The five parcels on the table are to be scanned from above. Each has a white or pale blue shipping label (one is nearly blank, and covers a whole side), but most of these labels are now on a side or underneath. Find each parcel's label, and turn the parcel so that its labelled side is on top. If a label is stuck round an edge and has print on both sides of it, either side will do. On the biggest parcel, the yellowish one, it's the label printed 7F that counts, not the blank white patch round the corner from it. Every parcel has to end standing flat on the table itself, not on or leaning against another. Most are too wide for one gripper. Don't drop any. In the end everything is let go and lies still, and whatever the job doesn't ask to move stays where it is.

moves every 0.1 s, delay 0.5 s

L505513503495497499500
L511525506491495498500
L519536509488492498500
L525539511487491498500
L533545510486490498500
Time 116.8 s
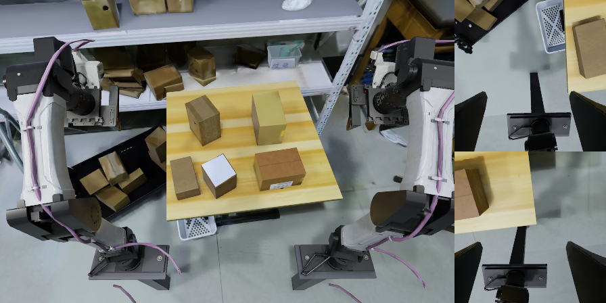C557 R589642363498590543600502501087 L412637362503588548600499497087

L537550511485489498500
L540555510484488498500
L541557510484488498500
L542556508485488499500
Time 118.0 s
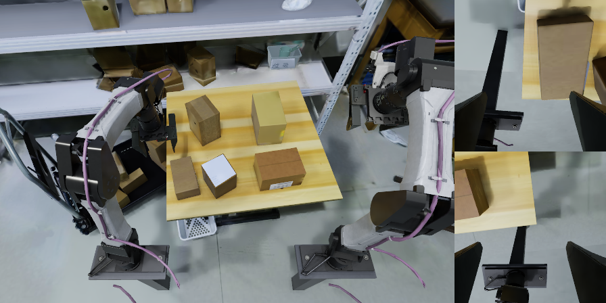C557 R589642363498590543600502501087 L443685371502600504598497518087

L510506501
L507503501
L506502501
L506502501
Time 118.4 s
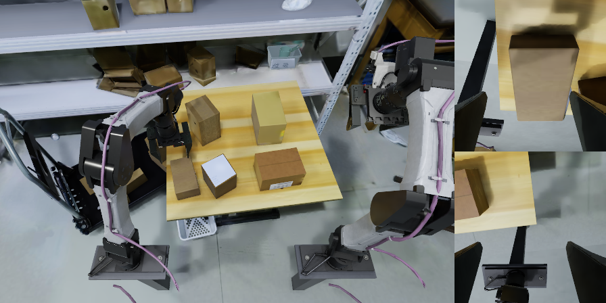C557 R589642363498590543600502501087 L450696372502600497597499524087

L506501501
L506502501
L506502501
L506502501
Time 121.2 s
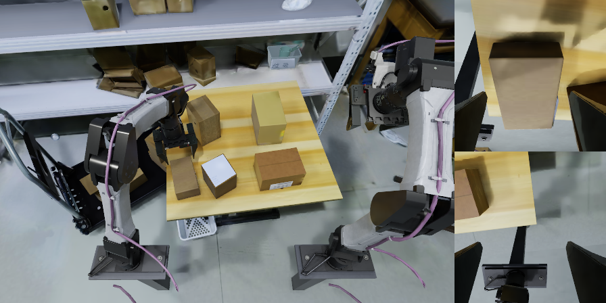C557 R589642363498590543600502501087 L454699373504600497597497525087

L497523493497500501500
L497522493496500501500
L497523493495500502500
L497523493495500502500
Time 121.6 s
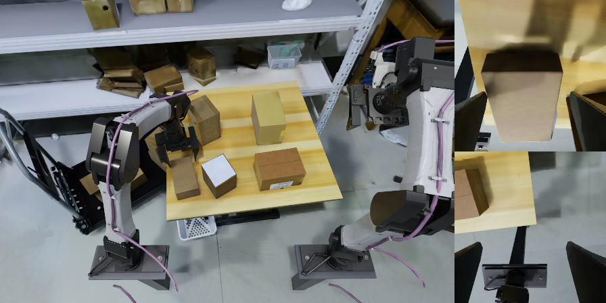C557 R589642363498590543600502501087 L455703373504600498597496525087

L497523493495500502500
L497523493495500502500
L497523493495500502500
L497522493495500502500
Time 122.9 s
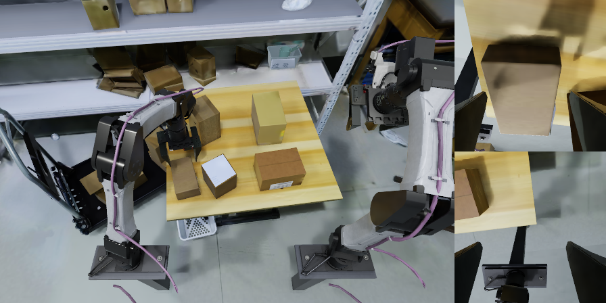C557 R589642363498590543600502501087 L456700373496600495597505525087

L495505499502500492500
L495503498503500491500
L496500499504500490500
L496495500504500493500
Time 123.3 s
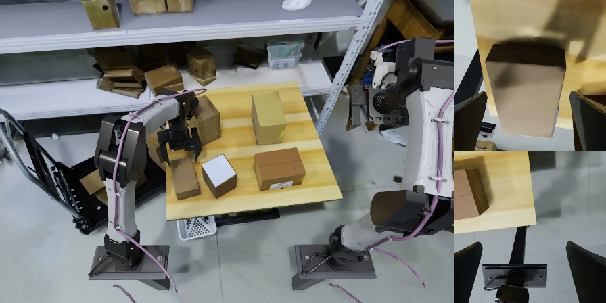C557 R589642363498590543600502501087 L455702372492599493597509524087

L495493501504499495500
L494491501503499497500
L493490501503499498500
L493490501
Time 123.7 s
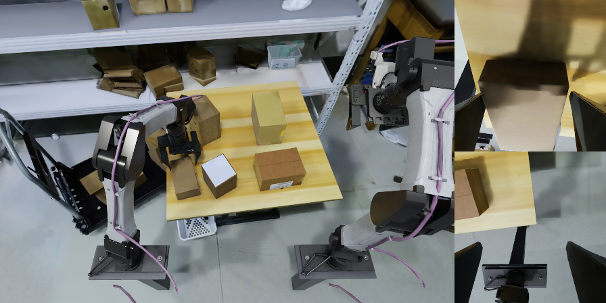C557 R589642363498590543600502501087 L455707372499600495597503524087

L493490501
L493490501
L493489501
L493489501
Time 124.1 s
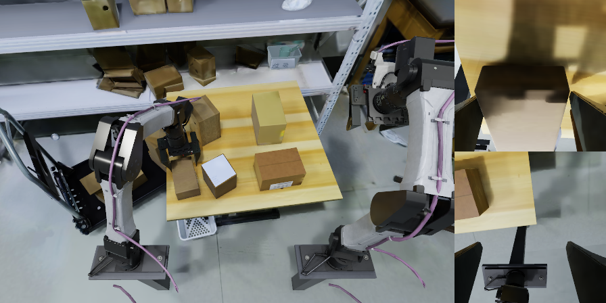C557 R589642363498590543600502501087 L455708372503600496597498525087

L495491502
L496494500
L496495500
L496495500
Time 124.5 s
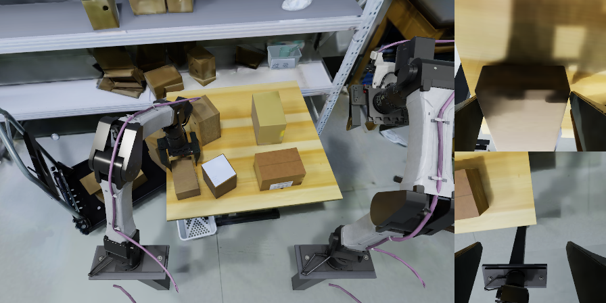C557 R589642363498590543600502501087 L455708372503600496597498525087

L496495500
L496495500
L496495500
L496496500
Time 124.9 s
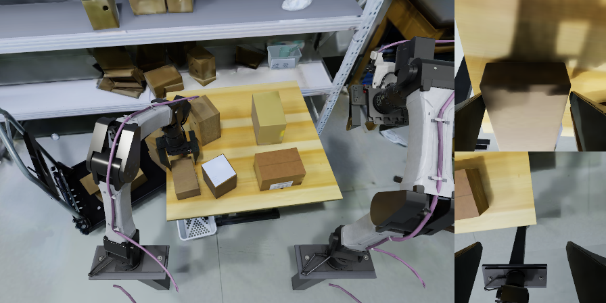C557 R589642363498590543600502501087 L454707372504600498597497525087

L497497500
L498499500
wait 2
L501504502497501500500
L503509505495501501500
L502514502494501501500
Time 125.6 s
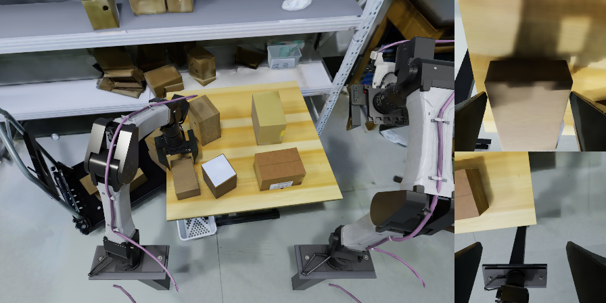C557 R589642363498590543600502501087 L454706372504600499597496525087

L501520499494500501500
L500517497495500501470
L500513497496500501470
L499513497496500501481
L500513497496500501482
L500512497496500501482
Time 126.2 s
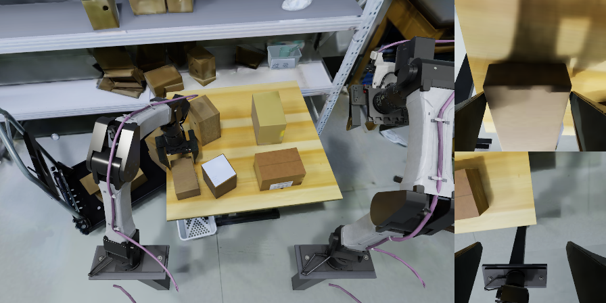C557 R589642363498590543600502501087 L454707373504600497597497525087

L499511497496500501482
L500503500498500501490
L501495503500500500490
L501491503
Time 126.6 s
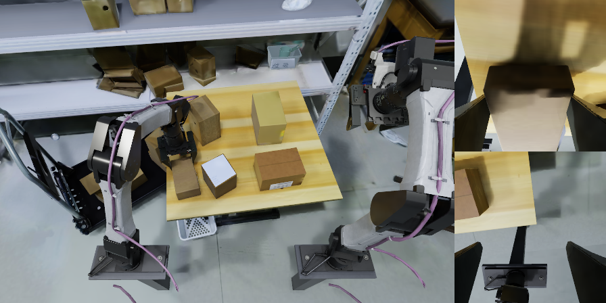C557 R589642363498590543600502501087 L454708372504600496597497525075

L500486502
L500484503501499500490
L501482505
L502484508503500500490
L502487508503500500490
L502490509
L502491508
L502491508
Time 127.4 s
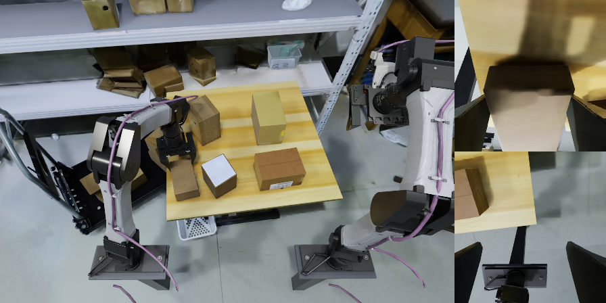C557 R589642363498590543600502501087 L453706370503600493597498525075

L502492508
L502492507
L502492507
L502492507
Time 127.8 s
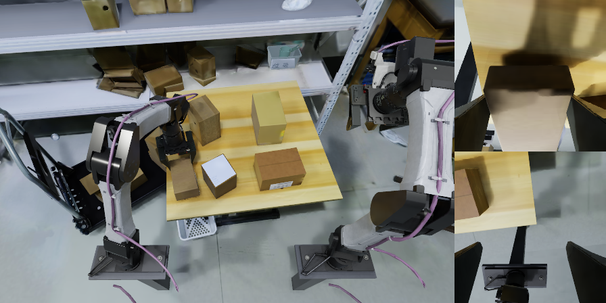C557 R589642363498590543600502501087 L453705371503600494597498525075

L502492507
L502492507
L502494506
L501496503
L501498501
L501498501
L501498501
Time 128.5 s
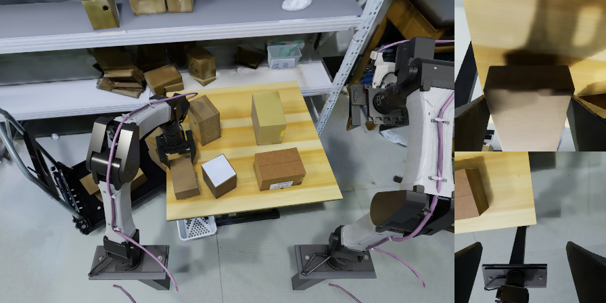C557 R589642363498590543600502501087 L453704372504600495597498525075

L501498501
L501498501
L501498501
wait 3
L499497497504503503490
L498494494507506507490
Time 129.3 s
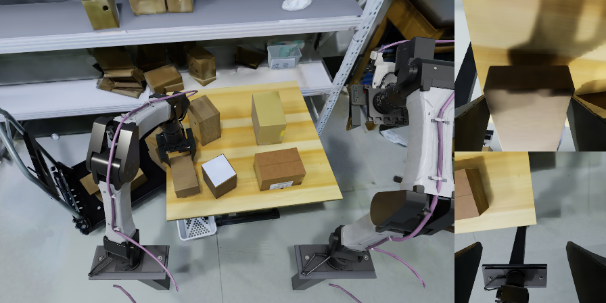C557 R589642363498590543600502501087 L454703372504600495597497525075

L498489493513510508490
L500488492516514508490
L500488492519517507490
L499487493521519507490
L500488493521520506490
L500490494521521506490
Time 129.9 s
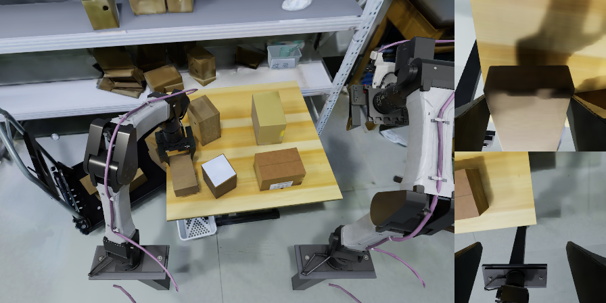C557 R589642363498590543600502501087 L454699373501600504598498521075

L500493495520522505490
L500496494520522504490
L502498494519523501490
L503500494519523500490
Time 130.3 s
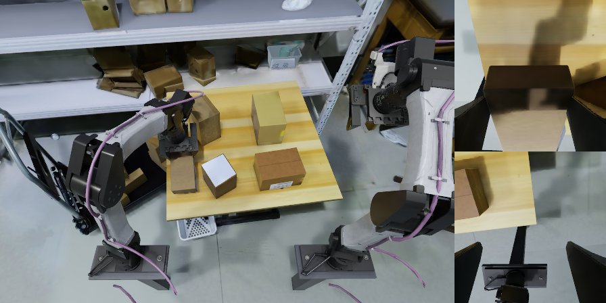C557 R589642363498590543600502501087 L456690373502595531600497504075

L504503494518524498490
L504505494517525496490
L505508493516526494490
L504509494516526493490
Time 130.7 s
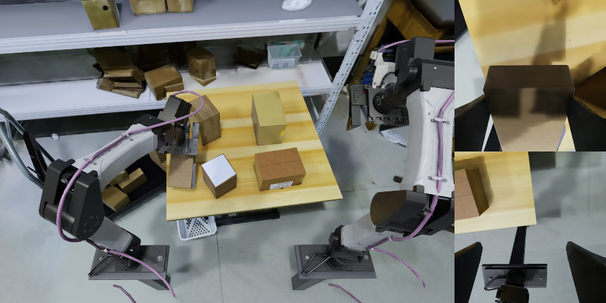C557 R589642363498590543600502501087 L458683374512582557599497483075

L506510493515526491490
L507511492515527489490
L507519492511527488490
L507526491506527488490
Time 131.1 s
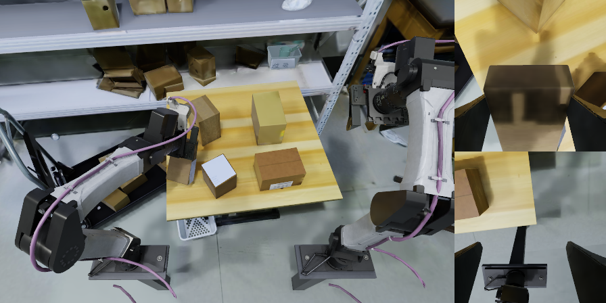C557 R589642363498590543600502501087 L460677376531561573593498462075

L507527490503526487490
L507527488501526485490
L506522490502526484490
L505519491501527484490
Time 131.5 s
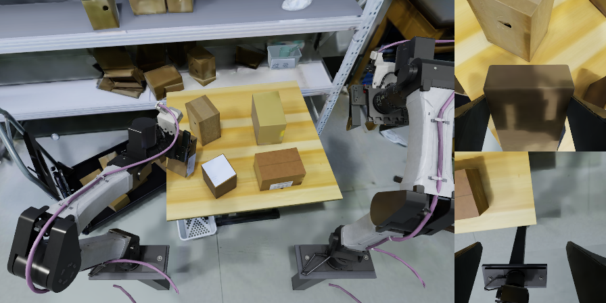C557 R589642363498590543600502501087 L459674378550540577584499446075

L504517496500527486490
L503514501500527488490
L502512508499524492490
L501513513498521496490
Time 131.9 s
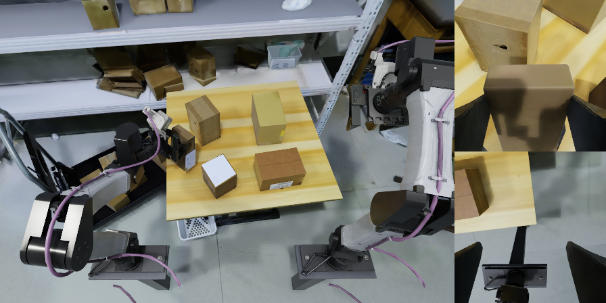C557 R589642363498590543600502501087 L458674382571516569570499428075

L501528502494514498490
L501540492493508499490
L501542486491504499490
L500541486490502499490
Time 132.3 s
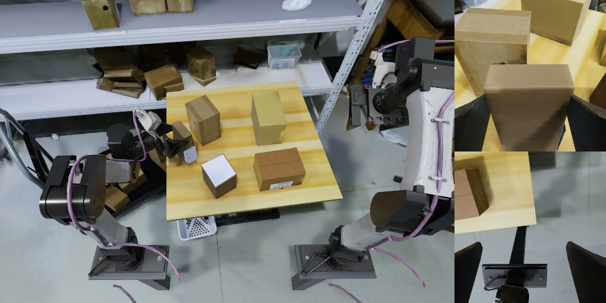C557 R589642363498590543600502501087 L457675387584502555555499416075

L500544482486502499490
L499551479481501499490
L499551480480501499490
L499549480481500499490
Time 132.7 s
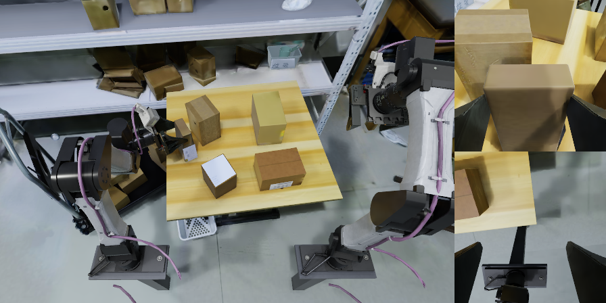C557 R589642363498590543600502501087 L457679390590500544544499410075

L499549481481500498490
L499549481480500498490
L499549481479500498490
L499548482479499498490
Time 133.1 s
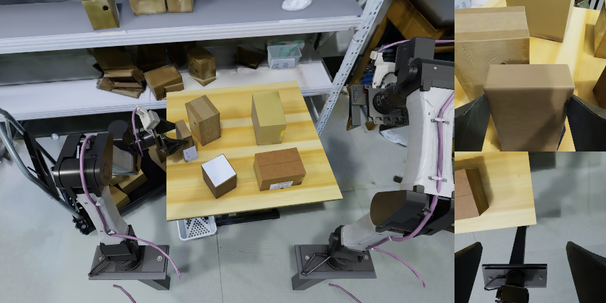C557 R589642363498590543600502501087 L458680390591499542542502409075

L500548482479499498490
L500548482479499498490
L500528489486499499507
R500500501 L500507496494498500500
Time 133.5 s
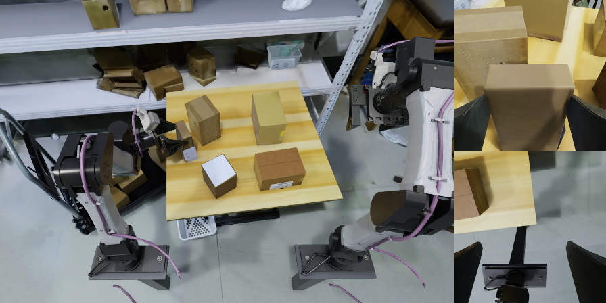C557 R589642363498590543600502501087 L458680389591499541541503409075

R500500501 L500507496494498500514
R500500500 L501508495495499500512
L497510490495501499508
L493509486496502499500
L486506481496502499500
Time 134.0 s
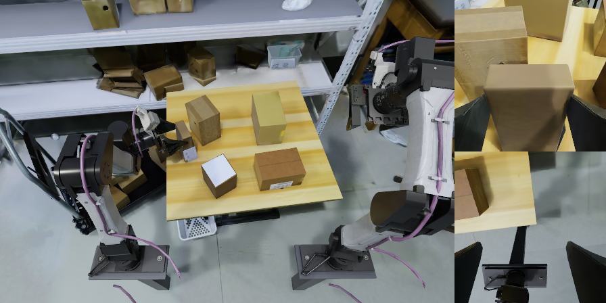C557 R589642363498590543600502501087 L458680389591499542542502409075

L479504476496503499500
R499500500 L474501476497502499500
R499500500 L471500476497501499500
R497502506500503503500 L480504478495495500500
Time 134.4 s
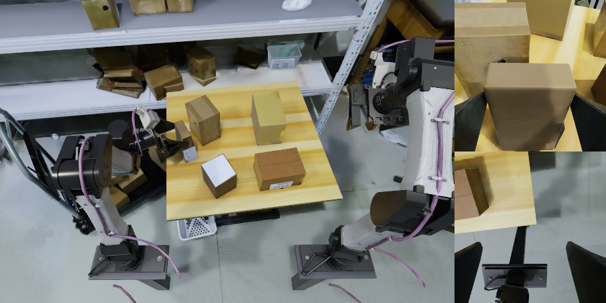C557 R589642363498590543600502501087 L457680389590501543543498410086

R494503512499505506500 L491506480494489500500
R492507517498507508500 L501508480493484501500
R490507519498508509500 L503509483492478501500
R488504520499509509500 L504511486491474502500
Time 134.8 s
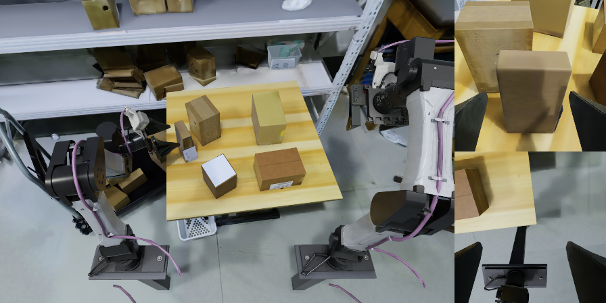C557 R589642363498590543600502501087 L449678387589500545545499411086

R487502522500510510500 L505512489490471502500
R487502523500510510495 L503514493489470503500
R487503522500509510495 L501516496489470503500
R487503521500509509493 L497517499489470503500
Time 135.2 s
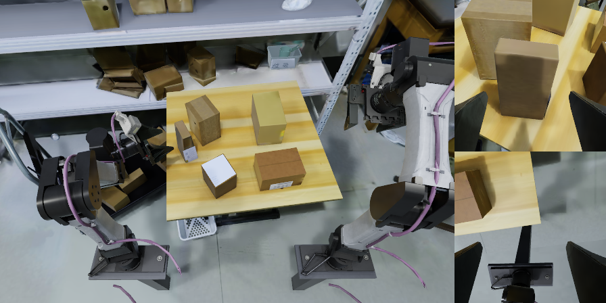C557 R588646366496593538600507494087 L446676379582503557557493418086

R487502521500509509495 L495519499489470503500
R487502521500509509492 L494512503491470502493
R488502521500508509494 L493503506494470502493
R488502520500508509492 L491504506494470502494
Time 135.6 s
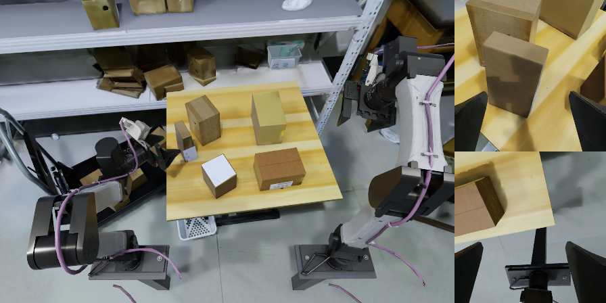C557 R585650371492594534598514484083 L450674375567510574575489434086

R487502520500508509495 L491500506494470502500
R487502521500509509492 L491504506493470503500
R486502521500509509495 L492509505492470504500
R486503522500509509494 L493508503494469505495
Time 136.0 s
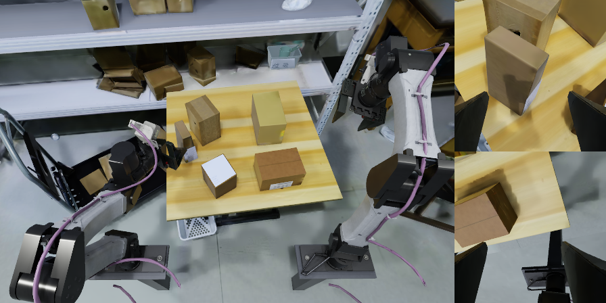C557 R583654376488595530595520475074 L453675374547518586588486455080

R486503522499509509500 L494507501495468505495
R486504522499510510500 L496501500498467504500
R486504521498510510500 L498497501501466503500
R486505521498511510500 L503496501504467503500
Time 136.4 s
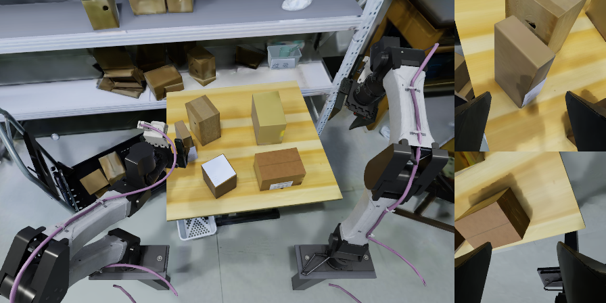C557 R581657381483595527590526465065 L455675373525527593597487478078

R486505522498511510500 L507496501507467503500
R487505520498510509500 L509497501508471503500
R489504520499509508500 L510498502510476503500
R491501517500506507500 L509500502509483504500
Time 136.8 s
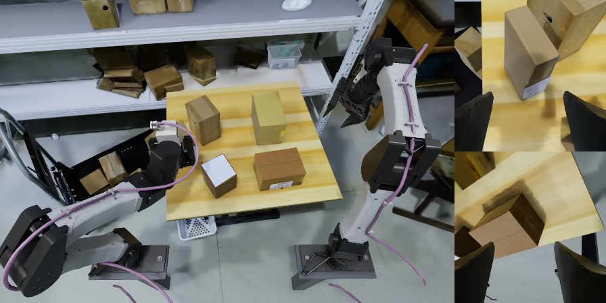C557 R578661386479595525584531455062 L457676372499534594600493504074

R492499515501504505500 L509504501506488506500
R493497511502503504500 L505506500504493505500
R494495508503502503500 L503506500504495502500
R495494507503501502500 L501506500502497502500
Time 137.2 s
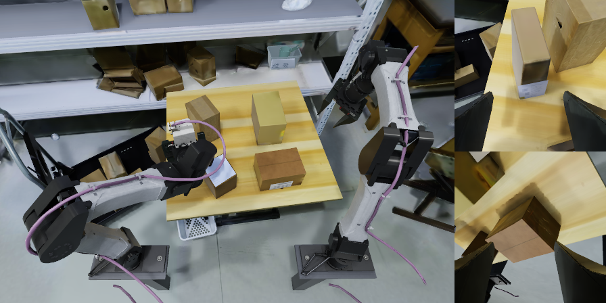C557 R575665390474594521576533445062 L462675372473531591596499529074

R495495506 L502507500501498502500
R495495505 L502508500500499503500
R495495505 L502509499500499504500
R495495505 L502509499500499504500
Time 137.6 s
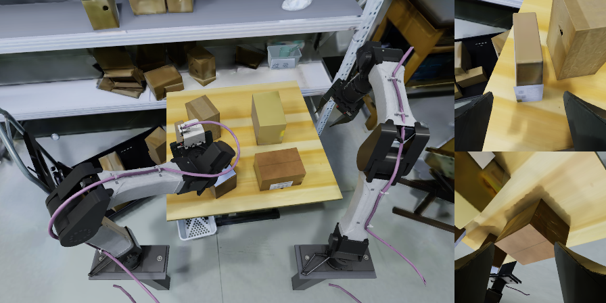C557 R575666392472594521573535442062 L464674372465526590593501536074

R495495505 L502509499500499504500
R495495505 L502510499499500504500
R496495505 L502510499499500504500
R498497504 L502510499499500504500
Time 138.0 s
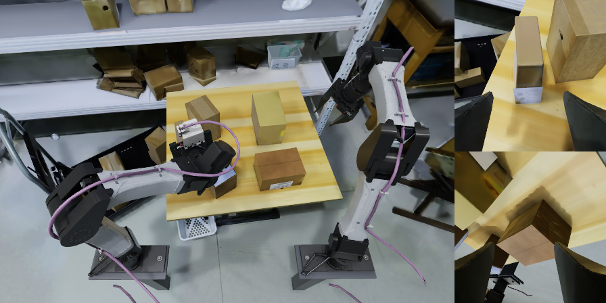C557 R575666393472594522573535441062 L464674372464525590593499538074

R500499503 L502510499499500504500
R500500502 L502510499499500504500
L502510499499500504500
L502510499499500504500
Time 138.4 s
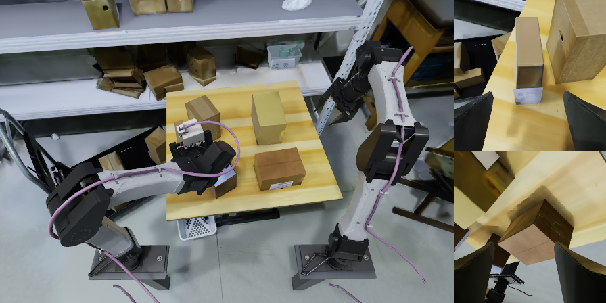C557 R574665393471593523572537442062 L464674372463525590592498538074

L502510499499500504500
L501508499499500503500
L500505500
L500502500
L500502500
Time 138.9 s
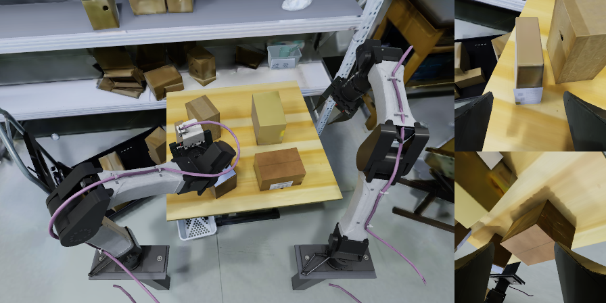C557 R573665394471593523572537442062 L464674372463525590592499538074

L500502500
L500502500
L500502500
hold
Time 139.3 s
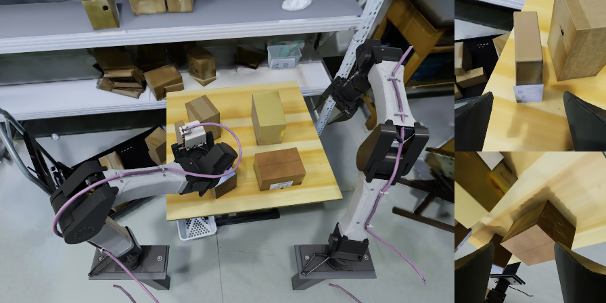C557 R573665394471593524572537442062 L465676372463525589593501538074

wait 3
L496509506500498503500
L493517512499496505500
L482528519495497509500
L472534524492498511500
L469530524491499510500
L474527521491501509500
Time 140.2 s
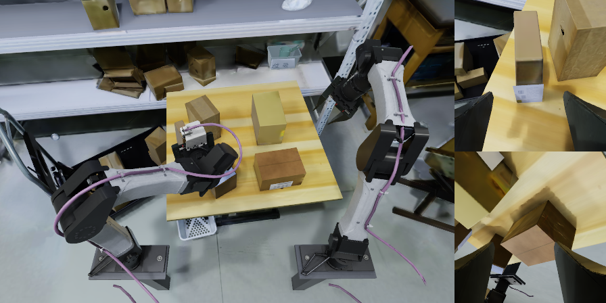C557 R573665394471593524572537442062 L466676372463524590592500538074

L481519517493502505500
L484516513494501504500
L488514506495501504460
L491513501496501503460
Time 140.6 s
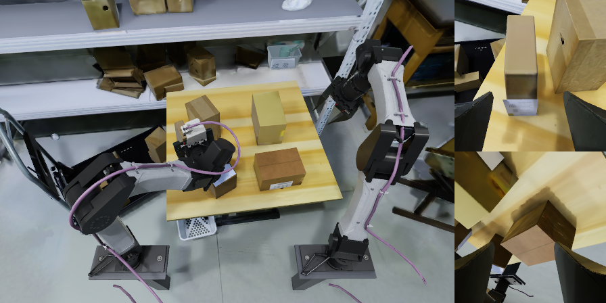C557 R573665394471593524572537442062 L462682381458522588590501543074

L492510499496501502461
L492510498496501502482
L492510498496501502486
L492510498496501502486
